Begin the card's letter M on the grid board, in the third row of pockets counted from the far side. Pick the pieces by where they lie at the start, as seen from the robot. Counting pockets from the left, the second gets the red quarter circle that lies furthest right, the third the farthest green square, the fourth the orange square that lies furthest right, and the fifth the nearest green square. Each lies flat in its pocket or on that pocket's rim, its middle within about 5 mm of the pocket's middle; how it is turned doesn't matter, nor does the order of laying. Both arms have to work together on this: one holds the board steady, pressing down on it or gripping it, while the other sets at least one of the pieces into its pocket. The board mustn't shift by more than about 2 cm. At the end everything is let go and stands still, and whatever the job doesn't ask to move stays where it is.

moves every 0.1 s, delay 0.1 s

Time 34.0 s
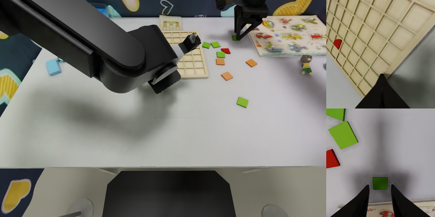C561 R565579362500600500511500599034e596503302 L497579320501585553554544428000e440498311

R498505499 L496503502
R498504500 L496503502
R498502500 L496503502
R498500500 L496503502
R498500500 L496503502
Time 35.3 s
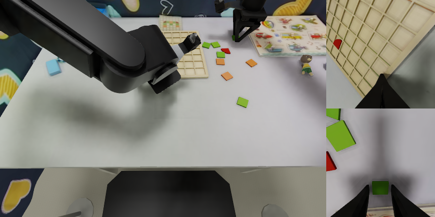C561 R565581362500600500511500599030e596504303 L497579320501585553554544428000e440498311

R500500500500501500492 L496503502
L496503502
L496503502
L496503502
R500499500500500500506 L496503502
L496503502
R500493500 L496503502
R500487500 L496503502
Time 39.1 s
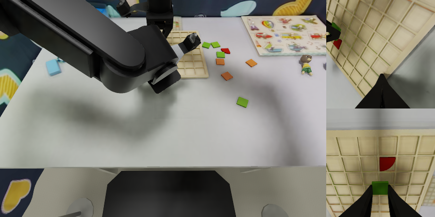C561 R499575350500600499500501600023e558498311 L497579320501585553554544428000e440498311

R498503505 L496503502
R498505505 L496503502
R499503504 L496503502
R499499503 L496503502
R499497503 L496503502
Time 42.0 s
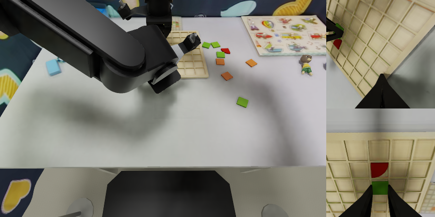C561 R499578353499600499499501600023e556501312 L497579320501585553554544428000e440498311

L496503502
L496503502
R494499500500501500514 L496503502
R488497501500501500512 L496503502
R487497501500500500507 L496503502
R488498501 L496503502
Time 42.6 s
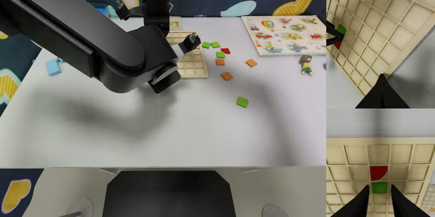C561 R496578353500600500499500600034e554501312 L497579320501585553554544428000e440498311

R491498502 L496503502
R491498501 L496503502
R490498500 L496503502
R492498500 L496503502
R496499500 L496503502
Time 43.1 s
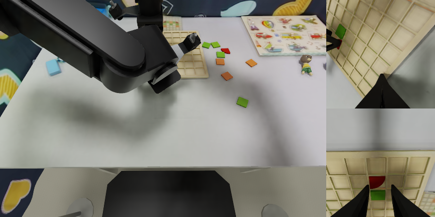C561 R493578353501600501499499600034e550502312 L497579320501585553554544428000e440498311

R498499500 L496503502
R501499499 L496503502
R502499498 L496503502
R502499497 L496503502
R501499497 L496503502
R501499497 L496503502
R501498498 L496503502
R501498498 L496503502
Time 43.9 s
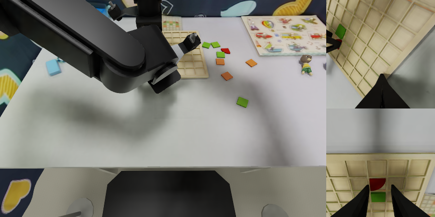C561 R492579353501600500499500600034e549502312 L497579320501585553554544428000e440498311

R501499499 L496503502
L496503502
L496503502
L496503502
L496503502
L496503502
R500498499500500501480 L496503502
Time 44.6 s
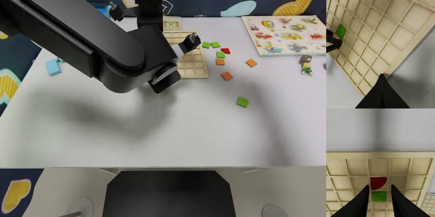C561 R493579353501600500499500600034e550502312 L497579320501585553554544428000e440498311

R500498498500500501480 L496503502
R504498498500500500491 L496503502
R506498499 L496503502
R504497500 L496503502
R502497501 L496503502
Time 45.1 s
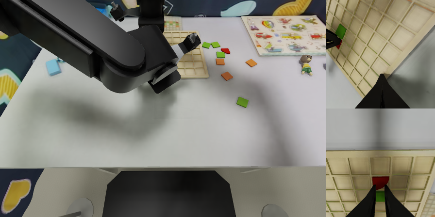C561 R494579352498600499500501600013e552502312 L497579320501585553554544428000e440498311

R499497501 L496503502
R497497501 L496503502
R497497501 L496503502
R498496502 L496503502
R499496502 L496503502
R498496502 L496503502
R498496502 L496503502
R498496502 L496503502
R499497502 L496503502
R498498501 L496503502
R498498501 L496503502
R499497501 L496503502
R499497502 L496503502
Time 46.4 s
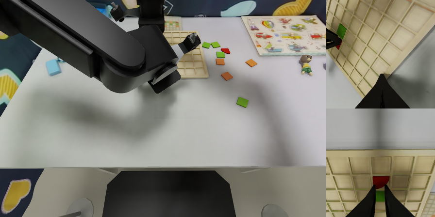C561 R494579352499600499499501600013e552502312 L497579320501585553554544428000e440498311

R500498502 L496503502
R500498502 L496503502
R501498501 L496503502
R501498501 L496503502
R501498501 L496503502
L496503502
L496503502
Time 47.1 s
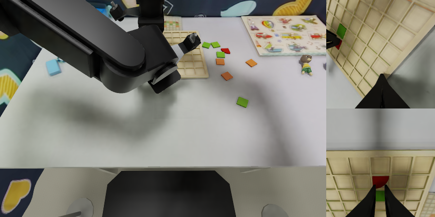C561 R493579352499600499499501600013e551502312 L497579320501585553554544428000e440498311

L496503502
R501497500500500500521 L496503502
R501495500500500500521 L496503502
R500491500500500500511 L496503502
R500489499 L496503502
R512483499500497500500 L496503502
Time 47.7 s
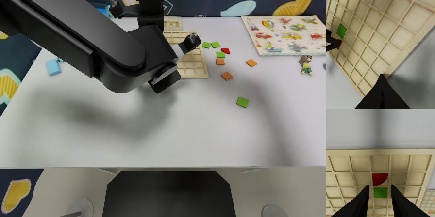C561 R493577352500600500500500600034e552500311 L497579320501585553554544428000e440498311

R523478497500494500500 L496503502
R535482495500493501500 L496503502
R537489492499493501500 L496503502
R536496488499492499500 L496503502
R520498489499494499500 L496503502
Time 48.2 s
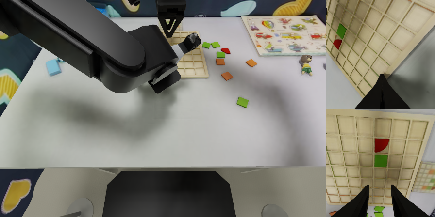C561 R507569352499600500492500600034e564494309 L497579320502585553554544428000e440498311

R521498489499494500500 L496503502
R529499489500492500500 L496503502
R539498488500492500500 L496503502
R527497492499496500500 L496503502
R522498491499495500500 L496503502
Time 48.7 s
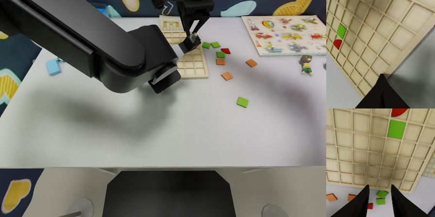C561 R522568349500600500483500599034e577493307 L497579320502585553554544428000e440498311

R524500487500491500500 L496503502
R534501487500492500500 L496503502
R527499492499496500500 L496503502
R522500491499495500500 L496503502
R524501488500492500500 L496503502
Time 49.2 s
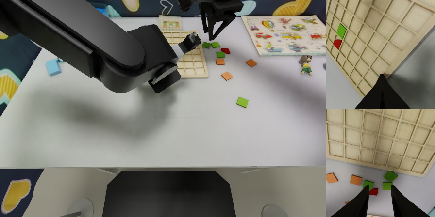C561 R535568346500600500475500597034e589493303 L497579320502585553554544428000e440498311

R534502486500493501500 L496503502
R526502490499496501500 L496503502
R522505488499495500500 L496503502
R523507486499491500500 L496503501
R532509483498492501500 L496503501
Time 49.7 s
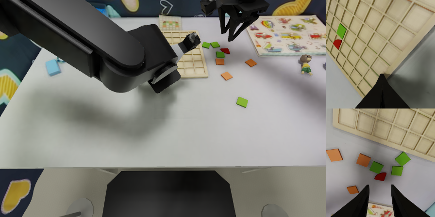C561 R548566344500600502464498593034e599494298 L497579320502585553554544428000e439498311

R525511487498497500500 L496503501
R519513485498496501500 L496503501
R517513484498492500500 L496503501
R519514482497494501500 L497503501
R520513486498496500500 L497503501
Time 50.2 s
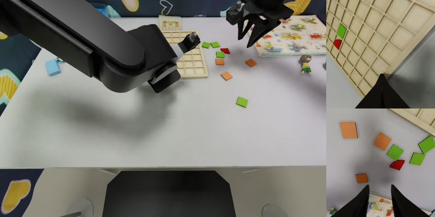C561 R561569339500600502457498590034e609498293 L497579320501585553554544429000e439498311

R513510487498496500500 L497503501
R505509490499497501500 L497503501
R504510490499497500500 L497503501
R504512488498496500500e505505497 L497503501
R504512488498496500500 L497503501
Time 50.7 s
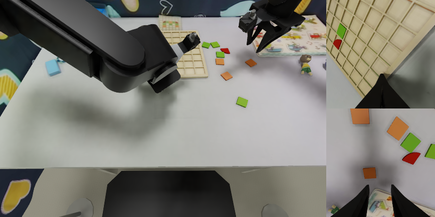C561 R566571337499600502454498589034e615502289 L497579320501585553554544429000e439498311

R504510488498497499500 L497503501
R505511489498497499500 L497503501
R505513488498497499500 L497503501
R504512488498497500500 L497503501
R502508490 L497503501
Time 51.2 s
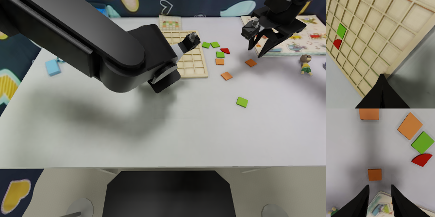C561 R569574335500600501452499588034e616503288 L497579320501585553554544429000e439498311

R500506493e502499498 L497503501
R499506493e500497499 L497503501
R501504494 L497503501
R499501496 L497503501
R499500497 L497503501
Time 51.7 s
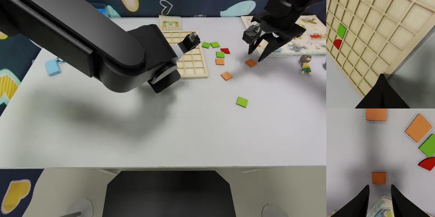C561 R569576333499600500451500587034e617504288 L497579320501585553554544429000e439498311

R499500498 L497503501
L497503501
L497503501
L497503501
L497503501
L497503501
R500503499 L497503501
R499507498 L497503501
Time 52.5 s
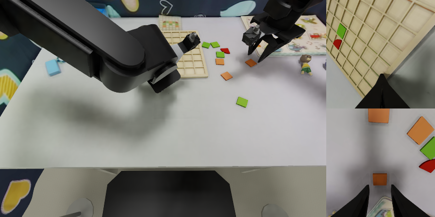C561 R568576333500600500450500586034e617504288 L497579320501585553554544429000e439498311

R498507496 L497503501
R499509496 L497503501
R500512496 L497503501
R500512496e499500501 L497503501
R499509497e498497501 L497503501
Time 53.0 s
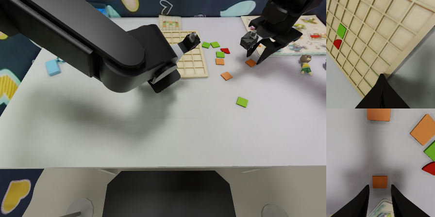C561 R568579333500600501450499586034e617505288 L497579320501585553554544429000e439498311

R501506497 L497503501
R498502500 L497503501
R498501500 L497503501
L497503501
L497503501
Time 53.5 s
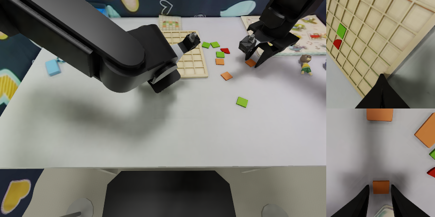C561 R569581332500600500450500587034e616504288 L497579320501585553554544429000e439498311

L497503501
L497503501
L497503501
L497503501
R500500499500501500484 L497503501
R500500499500501500484 L497503501
R499500499500500500492 L497503501
R499500498 L497503501
L497503501
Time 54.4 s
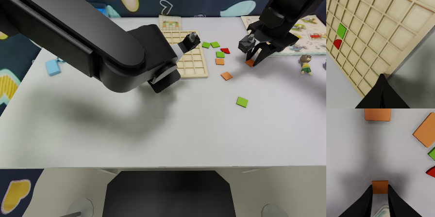C561 R568581333500600501450499587023e616504288 L497579320501585553554544429000e439498311

L497503501
R499500499500500501506 L497503501
L497503501
R500494500 L497503501
R501488500 L497503501
